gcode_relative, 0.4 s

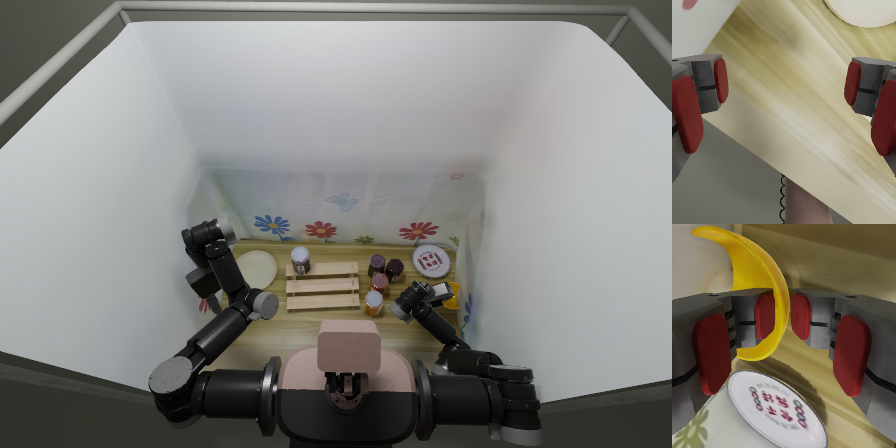R 425 -414 33, 26 -43 -87, -12 88 -47, 22. L 337 419 200, -1 0 -100, 64 -77 -1, 106. Camera -84 18 1314, 57 2 -82, 2 -100 0

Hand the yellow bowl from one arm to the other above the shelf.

T1 G91 G1 X0.2 Y0.3 Z-0.4 A0.0 B0.0 C0.0 S13.5
